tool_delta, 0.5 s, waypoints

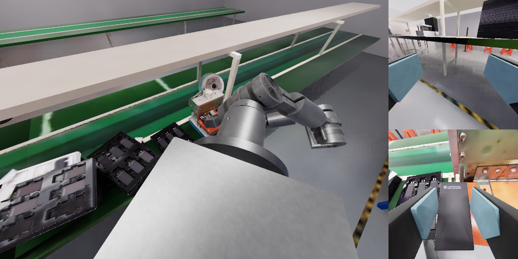R 88 596 586, -54 64 55, 78 12 61, 41. L -447 808 -306, -92 2 39, 39 -1 92, 82. Base. Head -67 50. Camera 784, 1 76 65, 100 -1 0

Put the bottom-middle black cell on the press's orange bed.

R502621509485491496494 L500500500500500500500 B500500500 E501500
